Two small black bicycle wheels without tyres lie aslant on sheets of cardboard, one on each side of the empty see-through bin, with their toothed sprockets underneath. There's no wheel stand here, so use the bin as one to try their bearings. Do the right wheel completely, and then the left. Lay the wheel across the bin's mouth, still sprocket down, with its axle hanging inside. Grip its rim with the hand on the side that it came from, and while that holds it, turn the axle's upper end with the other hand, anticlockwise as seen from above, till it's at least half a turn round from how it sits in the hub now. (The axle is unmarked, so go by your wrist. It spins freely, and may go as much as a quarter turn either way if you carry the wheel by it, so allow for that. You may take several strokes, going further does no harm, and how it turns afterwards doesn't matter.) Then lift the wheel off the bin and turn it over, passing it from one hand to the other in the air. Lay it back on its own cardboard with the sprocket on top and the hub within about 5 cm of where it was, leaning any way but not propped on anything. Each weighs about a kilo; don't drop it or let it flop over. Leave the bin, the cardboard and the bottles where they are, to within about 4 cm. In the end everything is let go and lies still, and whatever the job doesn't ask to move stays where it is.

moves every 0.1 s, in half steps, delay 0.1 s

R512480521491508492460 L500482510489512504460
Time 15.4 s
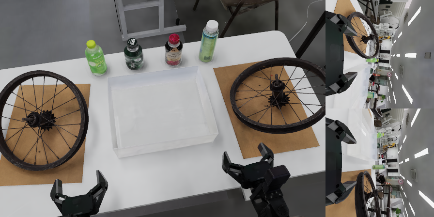C562 R558698328473514595596505527107e579653198 L442694306479498598597490521107e458652182

R527462542481514484460 L503466519480524507460
R527440550483516485460e535502511 L500446520480528508460e393466464
R530442548483516485471e544506527 L498450520478526510461e384464476
R520444546483510485484 L508448522479530512474
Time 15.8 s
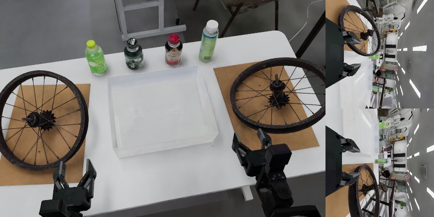C562 R565692336487533594599497515058e582654201 L442688311496514599600496505054e445648178

R519442548485512485492 L506448522480530510486
R523448549486514485500e522514565 L500448522480528508500
R523452549488514488500e530512577 L500446524480528508500
R523460549486510485500 L500448524482526511500
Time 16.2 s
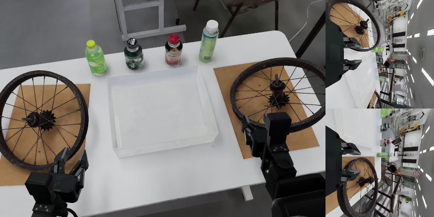C562 R571684344501546589599488505051e585656212 L443680315515532594599500484041e427642179

R521462549486510487500 L497446526484524511500
R521466549488512488500 L500450524484524509500
R521470549490512488500e508498587 L497450526486522508500
R518480546490510490500e515492584 L498454524488520508500
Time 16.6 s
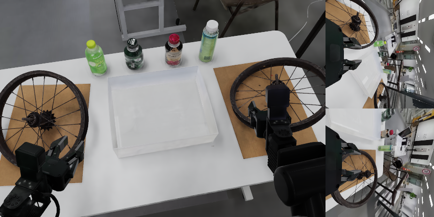C562 R575680353513555582598480499051e585657228 L444672318528546584595501467041e415636188

R524482543490508488500 L498458522488518508500
R519488540490508490500 L498460522489518506500
R517490538489508492500 L498460522491516506500
R514490533491508492500 L494468519493514507500
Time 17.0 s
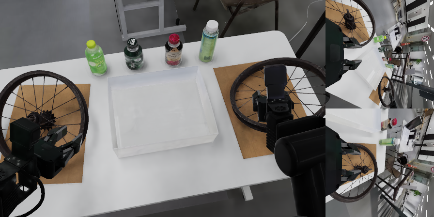C562 R580678360522561576596472495051e586656242 L444666321537555575590501455041e406631198

R516490532493508493500e506484554 L497474516491514506500
R513494529493506495500e511482549 L497478514491510504500
R518494526493504493500 L497478516493508503500
R507494516 L498488510495506503500
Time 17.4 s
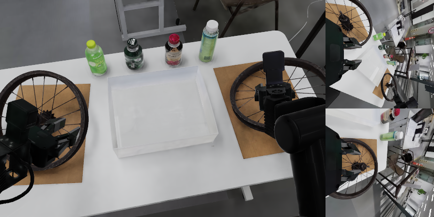C562 R583678365528564571594467492051e585653251 L444662324541561568585500448041e402627205

R506496513496502497500 L497488507497504504500
R508498514495504495500 L499492506496506501500
R506496513e512488523 L497492506
R504496511498502498500e517488519 L497492506498504502500
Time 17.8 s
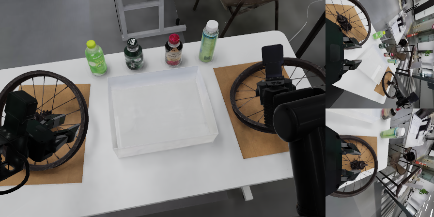C562 R584677367531566569593465492051e585651256 L444660325543562565584500445041e400625209

R514498513497504495500 L499492504496504501500
R508498514496504497500 L497494506
R504498511 L497498504
R503496507e510492512
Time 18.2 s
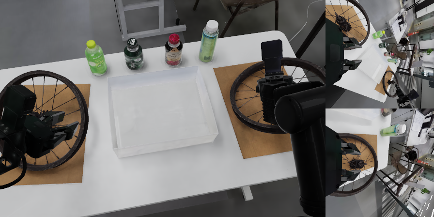C562 R586677369533566567592463490051e586649259 L444659325543564564583500444041e400624211

R502498502e513494508
R504498503
hold
hold
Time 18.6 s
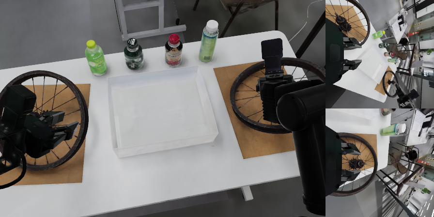C562 R586677370534566567592463490051e588649260 L444659325543564564583500444041e399624211

hold
hold
R515522515498502498495
R531542528497502495495
R539552532497502495500
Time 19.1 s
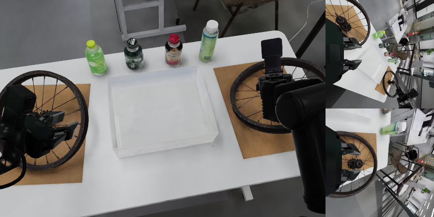C562 R589681373535567566592462490047e589648261 L443659325543564563583500444041e399624211

R529542532499502496490
R521534528498500498490
R512522523500500500487e517484517
R513514517500500498492e516488513
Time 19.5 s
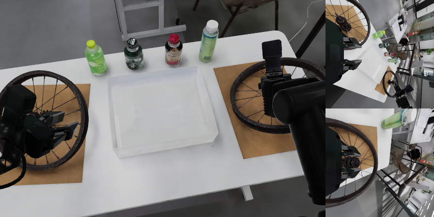C562 R593689378536566566592461489035e591645265 L443659325543564563583500444041e399624211

R510508510500500498489
R505506507500500500492
R501504504500500500471
R502500500500500500475
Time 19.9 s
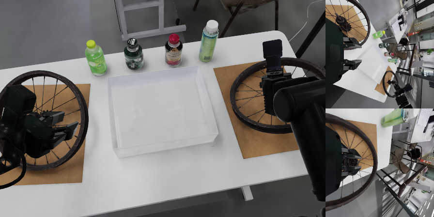C562 R594690380536566566591461489012e593644266 L443659325543564563583500444041e399624211

R502500500500500500487
R502500500500500500491
R502498500500500500491
R502498498500500500491
R502478498
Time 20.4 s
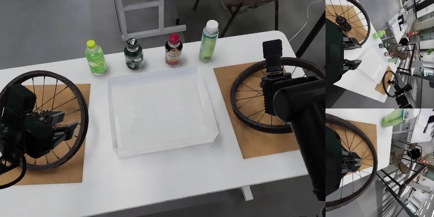C562 R594690380535567565592461490010e593644266 L443659325543564563583500444041e399624211

R502456500
R495422503506490509491
R488390510514478521491
R490378510518474524491
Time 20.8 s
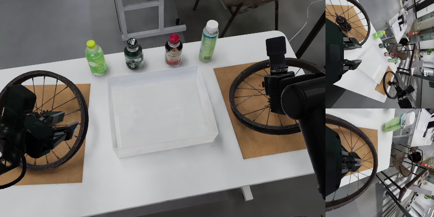C562 R591681378523570568595469499010e597643265 L443659325543564563583500444041e399624211

R493388503516474521491
R499428504512486510491
R507462507508498501491
R505484507
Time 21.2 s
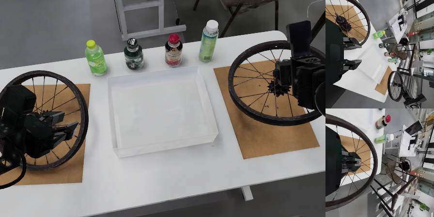C562 R590669377509568573597478509010e605641263 L443659325543564563583500444041e399624211

R502480509
R500480510506502501491
R500480510506502501491
R500482508e509494504
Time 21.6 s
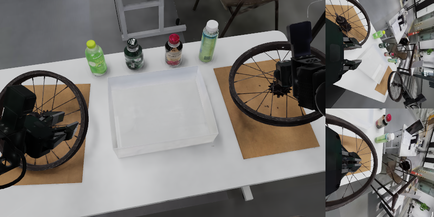C562 R590669378509567573597478508010e606641263 L443659325543564563583500444041e399624211

R501486506e510494502
R503494505
hold
hold
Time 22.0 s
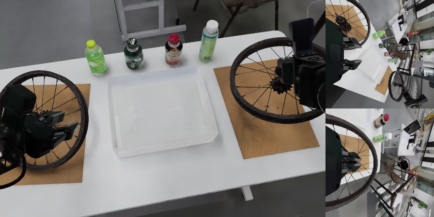C562 R590667378510566574597477507010e606640263 L443659325543564563583500444041e399624211

hold
hold
hold
hold
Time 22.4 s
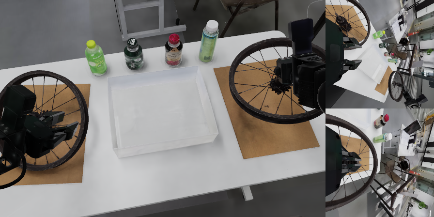C562 R590667378509566574597478507010e606640264 L443659325543564563583500444041e399624211

hold
hold
hold
hold
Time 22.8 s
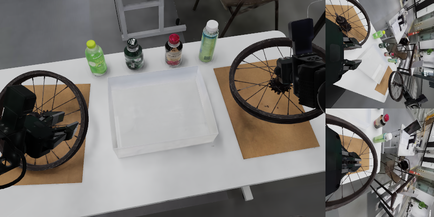C562 R590667378509566574597478507010e606640264 L443659325543564563583500444041e399624211

hold
hold
hold
hold
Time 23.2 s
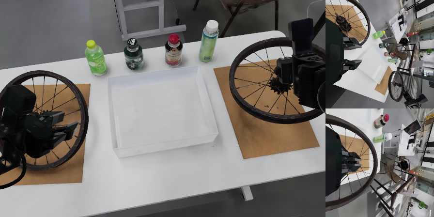C562 R590667378509566574597478507010e606640264 L443659325543564563583500444041e399624211

hold
hold
hold
hold
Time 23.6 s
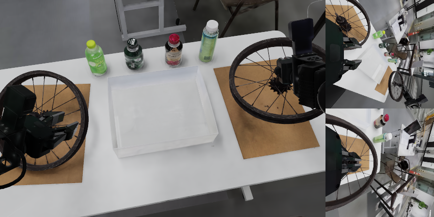C562 R590667378509566574597478507010e606640264 L443659325543564563583500444041e399624211

hold
hold
hold
R471492491501494504491 L503500505500504502500
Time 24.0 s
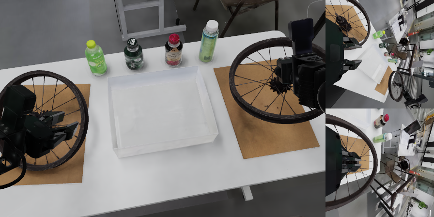C562 R590667378509566574597478507010e606640263 L443659325543564563583500444041e399624212

R443486479502488511491 L507500507497510504500
R426484474504484513491 L506496511497510506500
R455492481502490509491 L502494513499506504500
R457492482500492508491 L502494511501506504500
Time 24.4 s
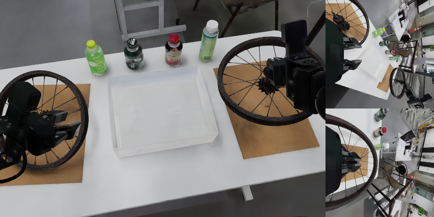C562 R579664375499565576598484515010e605642261 L445659326546566559579500439041e399622215

R443488477502490511491 L504498511499508506500
R426484474504486513491e502506488 L506498511499510506500
R453490481502490509491e512500492 L502494511500506502500
R458494484501492504491 L502494511500506502500
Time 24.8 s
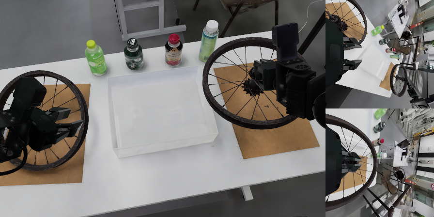C562 R567661371489563577597491522010e604644260 L446659328547568556575502434041e398621219

R443492481503492507491 L504498511499508504500
R417490474502486511491 L506498513499510506500
R444496481500490508491 L502496511499506504500
R451498489501494504491 L502494511499506504500
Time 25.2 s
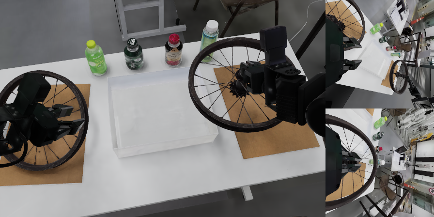C562 R557659368481561577596494528010e602645260 L447660329549570552571502430041e398620222

R437498488501494504491e483504505 L504496511499508504500
R415496484501492506491e476504508 L506496513499510504500
R443494491501494504491 L504496511499506504500
R446498494501496504491 L504496511499506504500
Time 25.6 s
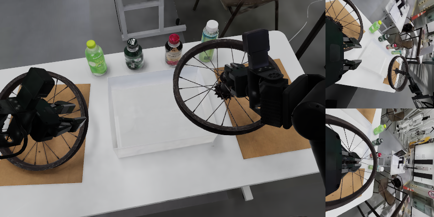C562 R545659366478560577595496531010e597646260 L448660331550572548567503426041e398618226

R434500494 L506496511499508504500
R416500490499494506491 L508496514499508504500
R442498493499494504491e484498511 L506496509500506502500
R448502494e488498510 L506496511500508502500
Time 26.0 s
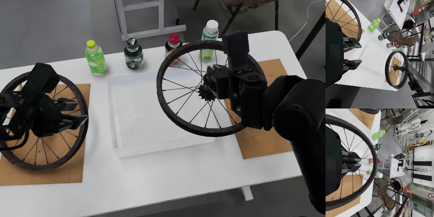C562 R533659365475559576595498533010e591647262 L449660332550574544563504422041e399618229

R438508494502498502491 L506496511499510504500
R417510488499494506491 L508496514499510506500
R443506491499494504491 L506494511499506504500
R450510495 L506494511500506502500
